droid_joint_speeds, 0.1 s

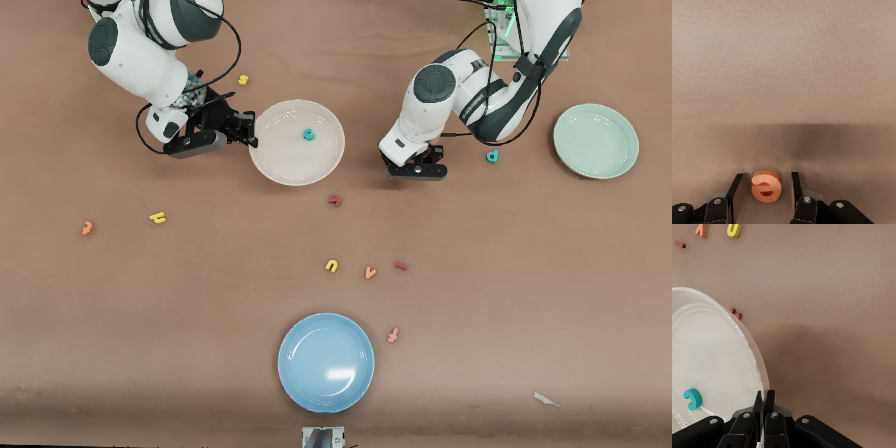R joints 22 3 15 -138 48 152 -3, 406 -154 163, 1 47 -88, -1 -88 -47, 5. L joints -15 25 -23 -132 17 153 -52, 391 188 14, 0 0 -100, -1 -100 0, 43. Camera 870 36 1042, -31 -1 -95, -2 100 -1

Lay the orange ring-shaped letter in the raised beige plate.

[0.00, 0.00, 0.00, 0.00, 0.00, 0.00, 0.00, 1.00, 0.00, 0.00, 0.00, 0.00, 0.00, 0.00, 0.00, 0.56]
